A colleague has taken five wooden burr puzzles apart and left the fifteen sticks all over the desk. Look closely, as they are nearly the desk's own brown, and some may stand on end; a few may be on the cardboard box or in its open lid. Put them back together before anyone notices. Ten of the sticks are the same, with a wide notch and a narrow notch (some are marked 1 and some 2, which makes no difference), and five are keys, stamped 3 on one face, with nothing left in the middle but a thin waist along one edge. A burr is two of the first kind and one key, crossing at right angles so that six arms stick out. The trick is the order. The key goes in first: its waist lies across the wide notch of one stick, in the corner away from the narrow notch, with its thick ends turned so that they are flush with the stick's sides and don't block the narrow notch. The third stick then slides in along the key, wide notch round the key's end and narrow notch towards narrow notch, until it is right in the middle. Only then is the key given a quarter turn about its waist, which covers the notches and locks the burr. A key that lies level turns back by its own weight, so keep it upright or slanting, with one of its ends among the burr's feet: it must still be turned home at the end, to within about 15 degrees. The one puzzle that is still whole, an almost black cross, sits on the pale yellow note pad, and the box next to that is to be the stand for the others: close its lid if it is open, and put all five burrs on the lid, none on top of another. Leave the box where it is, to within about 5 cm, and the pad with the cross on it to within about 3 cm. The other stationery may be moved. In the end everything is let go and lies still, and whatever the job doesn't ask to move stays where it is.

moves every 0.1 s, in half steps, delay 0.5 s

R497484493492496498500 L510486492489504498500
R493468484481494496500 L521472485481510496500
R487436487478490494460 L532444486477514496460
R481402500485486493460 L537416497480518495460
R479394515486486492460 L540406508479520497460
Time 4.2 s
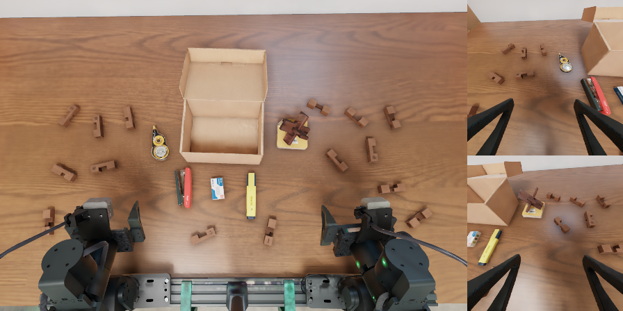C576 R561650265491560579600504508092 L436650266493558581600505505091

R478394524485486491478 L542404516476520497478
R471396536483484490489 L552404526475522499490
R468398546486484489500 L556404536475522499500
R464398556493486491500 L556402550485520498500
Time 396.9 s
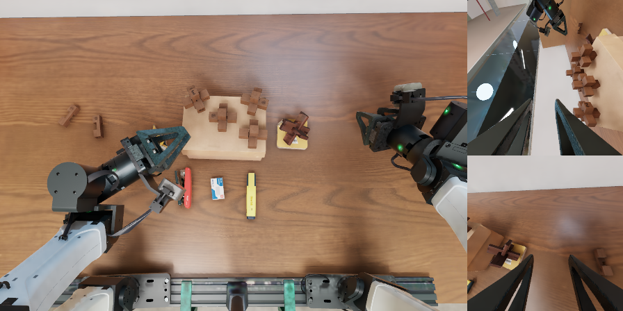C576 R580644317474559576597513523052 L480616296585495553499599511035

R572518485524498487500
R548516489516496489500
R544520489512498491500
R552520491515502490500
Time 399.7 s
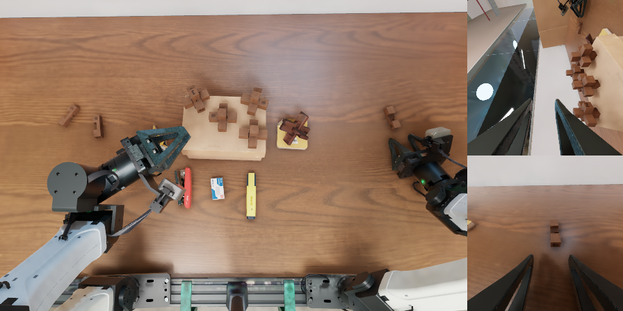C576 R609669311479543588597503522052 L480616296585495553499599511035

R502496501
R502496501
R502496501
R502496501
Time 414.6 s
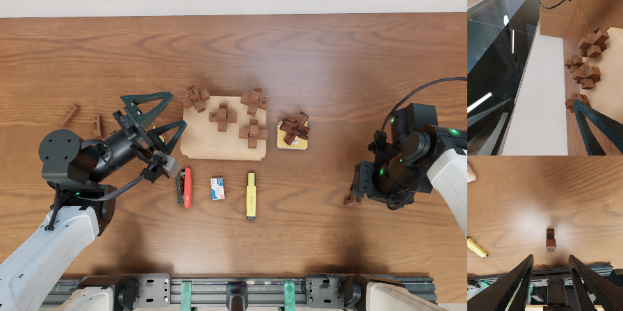C576 R573652271496599487597500475052 L475615309578505563511597478090

R501492498508500498500 L460508555461472476500
R502496501 L458510554463470476500
R502496501 L457508551463470476500
R501496503 L456512550463470476500
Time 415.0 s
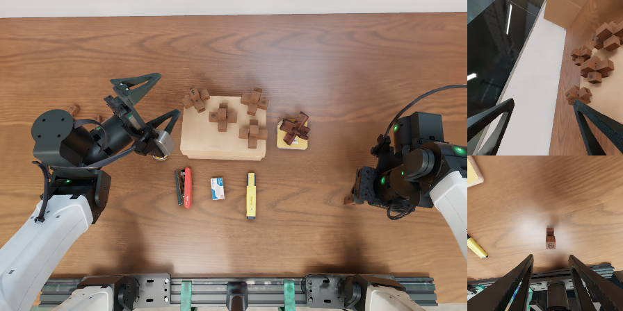C576 R573651269499600495597500475052 L470615317570512570523589461090

R501496503 L455512548463468476500
R501496503 L453514547465468477500
L453514544466468475500
L466508533478476482500
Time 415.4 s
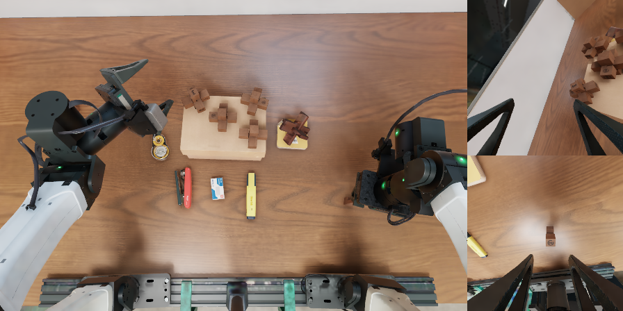C576 R572650268499600496597500475052 L464618324562520576538576448090

L468508530480476483500
L472510527479478485500
L469512528479478485500
L475506522486484489500
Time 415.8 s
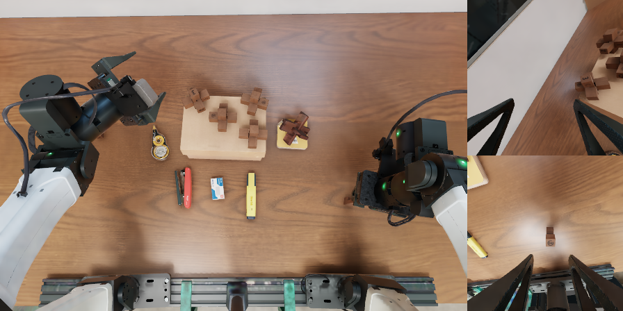C576 R573650269500600498597500475052 L458620330553530579553561441090

L479506520487484490500
L480506518489486491500
L479508520487486490500
L479508520487486490500
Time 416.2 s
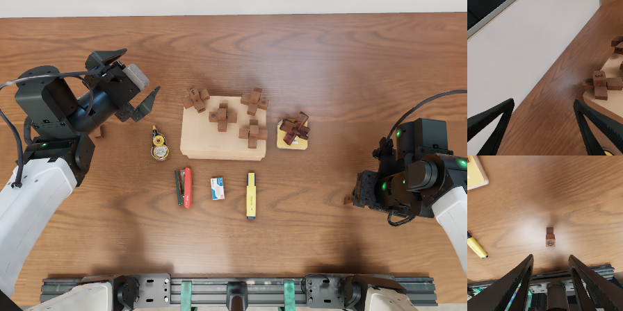C576 R573650269500600498597500475052 L454622333548535581563550441090

L479506520487486490500
L481504519489486491500
L485502517494490494500
L490502513498492496500
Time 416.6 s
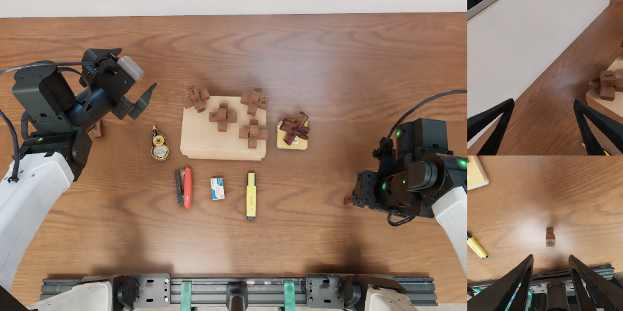C576 R573650269500600498597500475052 L451624334544538581568544442090

L492502509498494496500
L492502509
L494500510
L494500510
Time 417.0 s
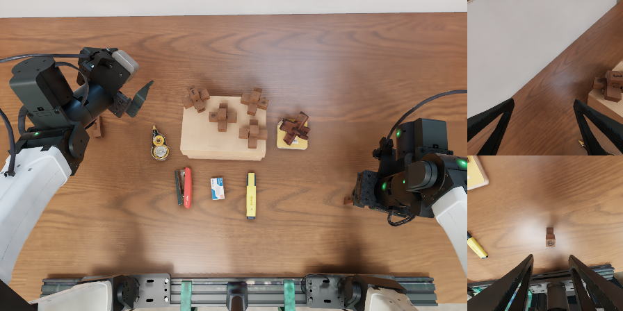C576 R573650269500600498597500475052 L449625335541541581573539443090

L495500509
L497498505
L498498503
L499496502
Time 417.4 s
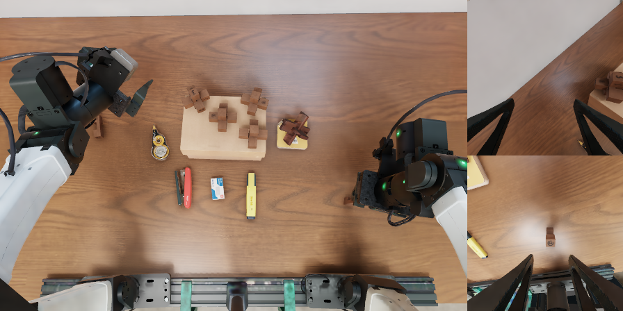C576 R573650269500600498597500475052 L449625336541542581574537444090

L486506508491490495500
L473516514481482489500
L460524516473474483500
L456528515471468482500
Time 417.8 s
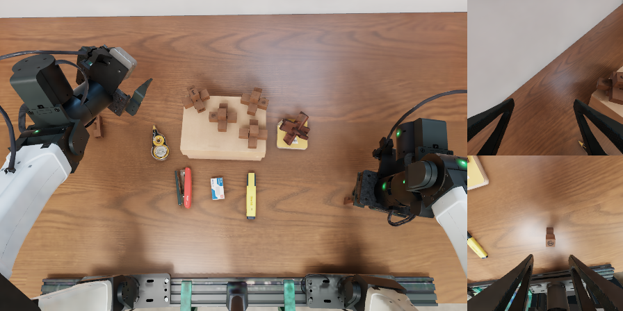C576 R573650269500600498597500475052 L448625336540542582575536445090

L456528515472466481500
L455526513472466481500
L454530510472464481500
L453528509474464482500
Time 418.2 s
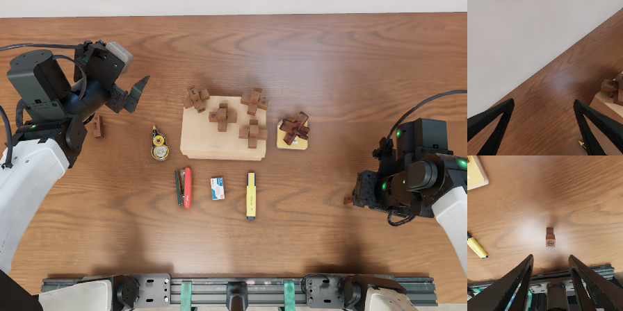C576 R573650269500600498597500475052 L445627338536547581580529447090

L455530505474462482500
L453530504474462482500
L452530502474460482500
L453530500473460483500
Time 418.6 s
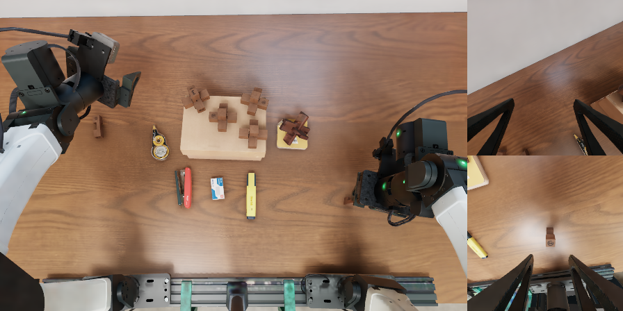C576 R573650269500600498597500475052 L438631341527557578590513459090

L453530497474460485500
L453530497476460486500
L452532494476458486500
L451532492475458487500
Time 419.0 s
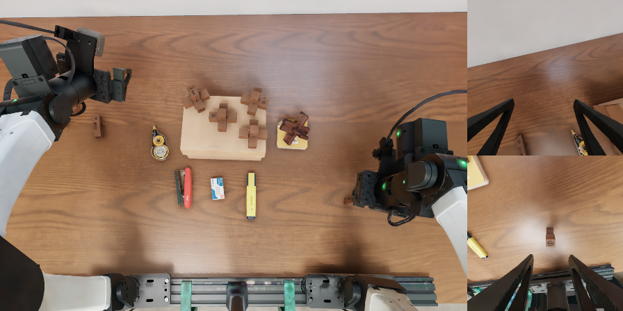C576 R573650269500600498597500475052 L430636342518566573597500477090

L452532490477458488500
L452530487478456489500
L453532486477456491500
L452532483476456490500
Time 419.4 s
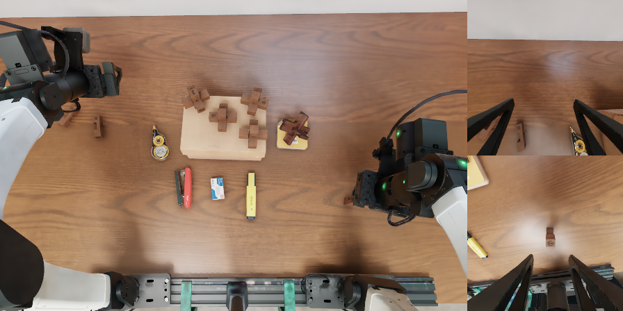C576 R573650269500600498597500475052 L423640341509575566599490498090

L452532483477456491500
L451530480478454494500
L451530477478454494500
L452530476479454497500
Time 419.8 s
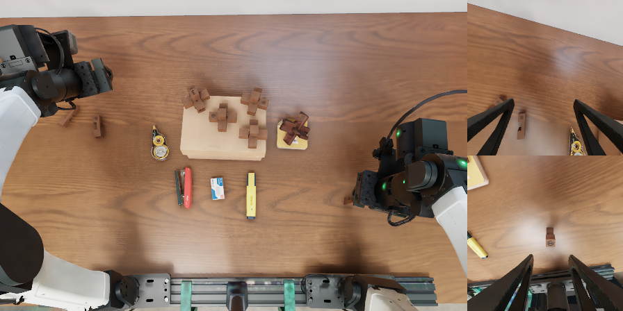C576 R573650269500600498597500475052 L416645340501583556597485521090

L451532473479454497500
L452532471478454498500
L453532469479454499500
L453530469480454502500
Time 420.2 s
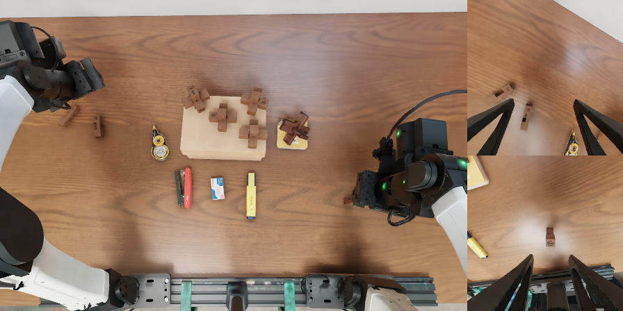C576 R573650269500600498597500475052 L409650337494589544589484544090

L467522478485468502500
L470520480486470503500
L473520479488474504500
L473520479488474504500
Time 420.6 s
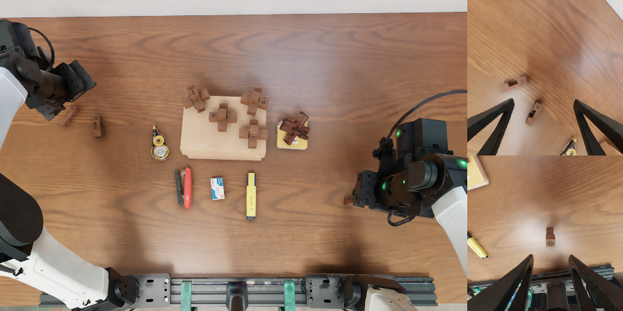C576 R573650269500600498597500475052 L401654333488594531576488564090

L479518480489480503500
L483518482492484502500
L486516485492488502500
L486520485490490501500
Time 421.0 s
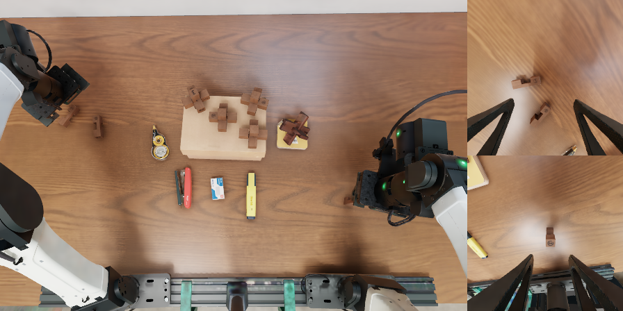C576 R573650269500600498597500475052 L397657331483596523564493577090

L486520485490490501500
L486522485490490501500
L488518486491492504500
L493514489493494503500
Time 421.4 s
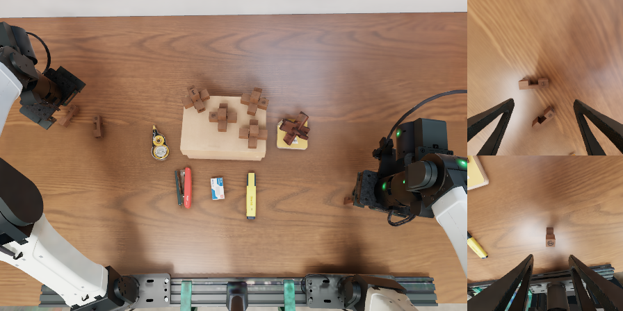C576 R573650269500600498597500475052 L394659329480596518556496582090

L496510488493496503500
L497508489495498501500
L499508490495500501500
L499508490495500501500
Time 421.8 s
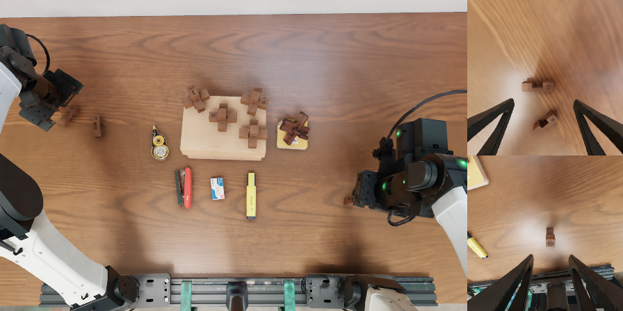C576 R573650269500600498597500475052 L392661328480597515552498585090

L499508490495500501500
L499508490495500501500
L500508493
L501506494
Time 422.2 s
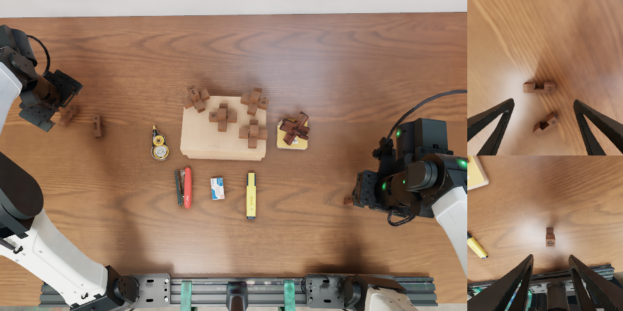C576 R573650269500600498597500475052 L391661328479597514551498586090

L500504496
L502502497
L502502497
L502502497
hold
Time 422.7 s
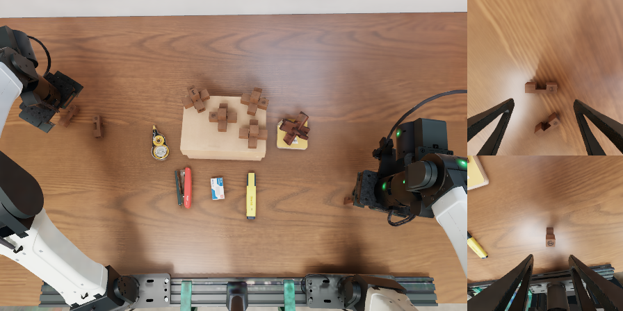C576 R573650269500600498597500475052 L391662327478597513551500586090

L502502497
L502502497
L502502497
L502502497
L502502497
R503524495497500501500 L493526491497500498500
R504542493496500500500 L485544486495500497500
R504550486490500501500 L479554485494500494500
R504538486490500501500 L484544488496502495500
R506536490493500500500 L489534498
R506534494 L495526509
R505536491493498500500 L497526510
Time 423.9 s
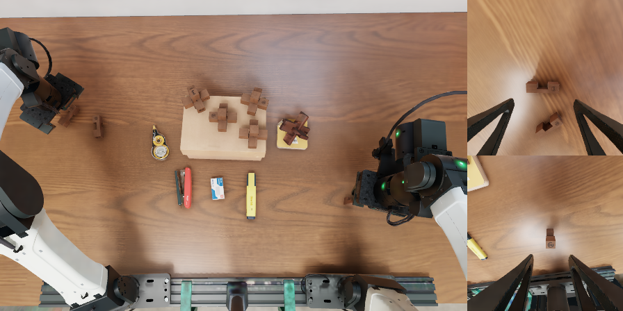C576 R573652269500600500597500475052 L390664326479597511550501586090

R506532490493498500500 L499528506
R505524491493500500500 L500522504
R505518496496500500500 L501512510
R503516502 L503504518504504500500
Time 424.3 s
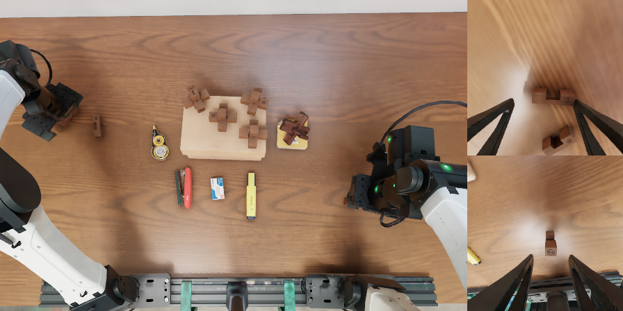C576 R573658268500600499597500475052 L387670324479597508549503587090

R502514504498500499500 L503500525506504501500
R501514503 L503496530508504502500
R503512499 L502496527508504502500
R502510497 L501496526508504502500
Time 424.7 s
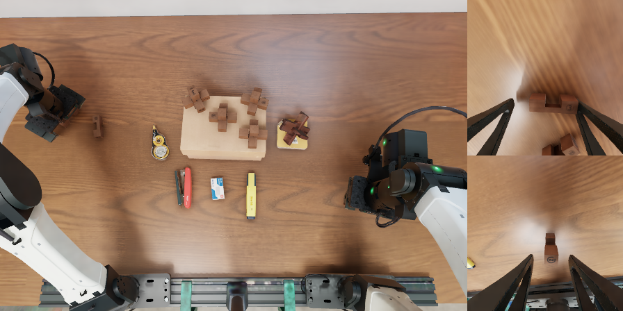C576 R573661268500600498597500476052 L387673324479598508550504587090

R501510494 L503496523506504501500
R501510494 L504496521504504500500
R501510494 L504496521504504500500
R501510494 L504496521506504501500
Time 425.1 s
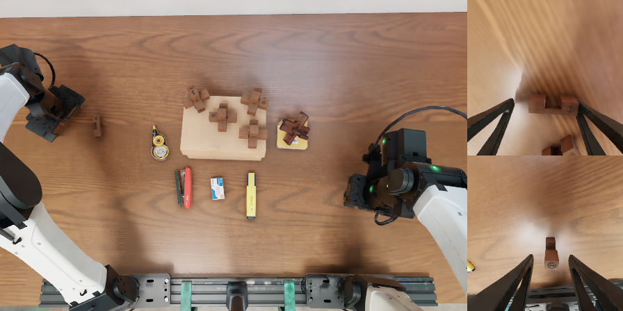C576 R573661270500600500597500476052 L387673324479597508550503587090

R502508497 L503496518504504500500
R501504498 L503496514
L501496510
L501496505
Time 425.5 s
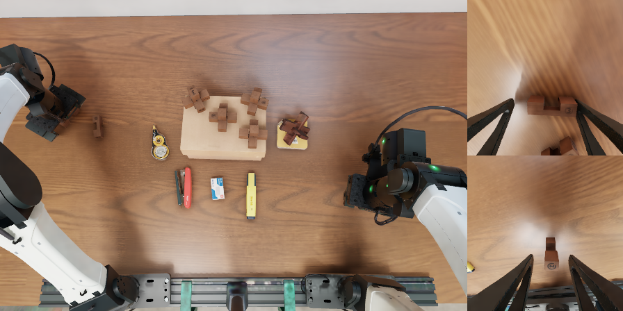C576 R573662269500600499597500476052 L387673325479597509550503587090

L502498504
L502498504
hold
hold
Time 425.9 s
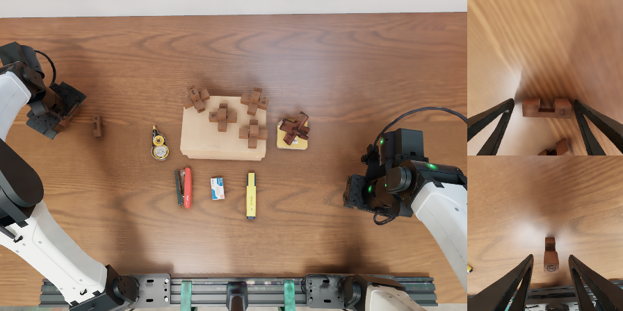C576 R573663269500600497597499475052 L387673327478597511551502586090

hold
hold
hold
L504502498
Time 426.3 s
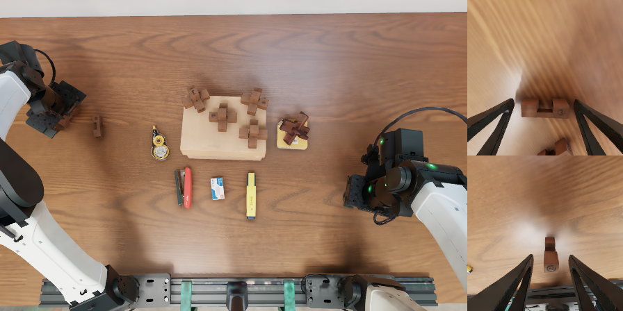C576 R573663269500600497597499475052 L387673328478597511551501586090

L507504497
L505504496
L503504495
L501504494
L501504494
L501504494
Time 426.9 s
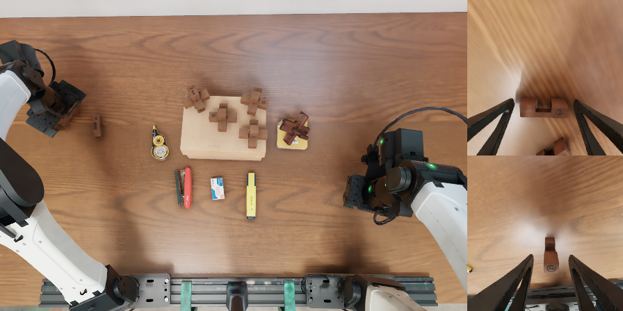C576 R573663269500600497597499475052 L387673328479597512551501586090

L501504494
L501504494
L501504494
L501502494
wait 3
R500500500502498501460 L499496497
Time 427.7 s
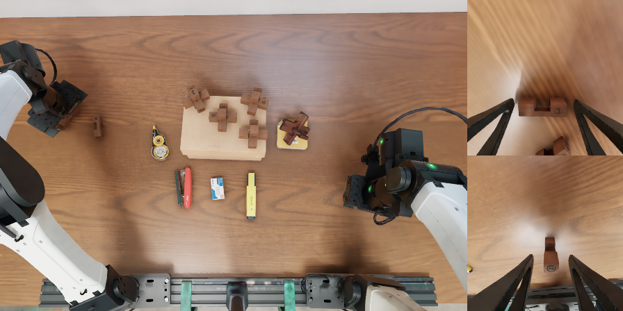C576 R573663269500600497597499475052 L388673327479597511552501586090

R500500500502498501460 L499494497
R500490500502498501468 L499494497500500500460
R498480499500498500483 L499494497500502500460
R499458502502498501484 L498484499500500500460
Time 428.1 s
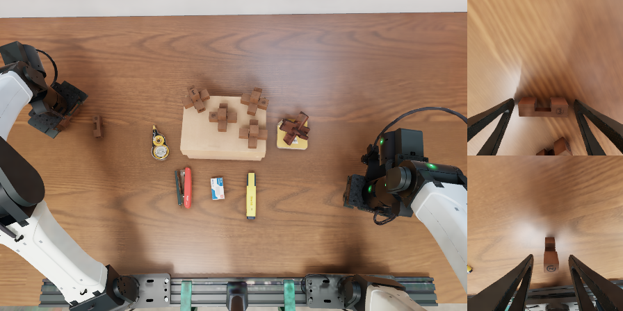C576 R573663269500600497597499475052 L388673327479597511552501586090

R500436507504498500484 L497474498499500502460
R503440523512498500490 L498452499501500503460
R502458527513498498490 L496430502503500502460
R502452524511488497490 L500422528518498501490
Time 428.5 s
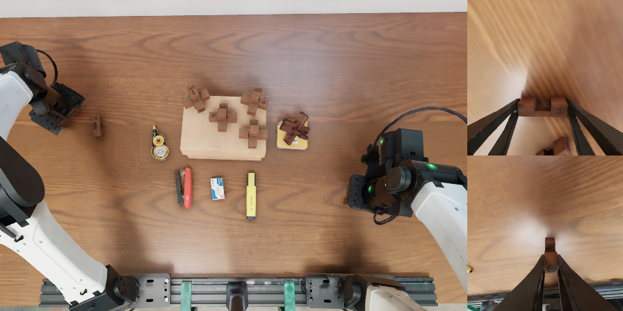C576 R573663269500600497597499475018 L388673327479597511552501586061

R500432528510478495490 L502416555532496501490
R498420550520468491490 L512420566539494500490
R494420564528462489490 L522428560539494498490
R489426565529458487490 L535440547535496493490
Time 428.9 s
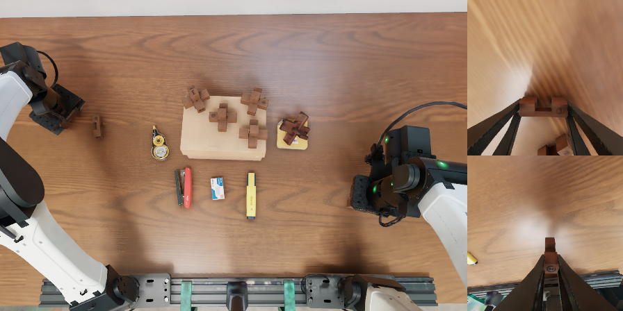C576 R573658268500600496597499475018 L389673324481598507551504586061

R485428563529456487490 L541452536532496489490
R482430564529454487490 L545454534533496487490
R479430562530454485490 L548452533533498487490
R475430564533454485490 L551446531534498486490
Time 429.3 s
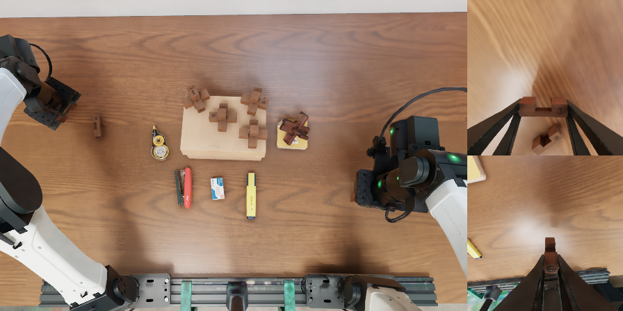C576 R572650273503600500599497486018 L390665331480596520550492586061

R471430567534452483490 L554444530535498484490
R468432565534452483490 L558444528534500483490
R466432561534454483490 L559444526534500483490
R477444542526466488490 L543454519524502487490
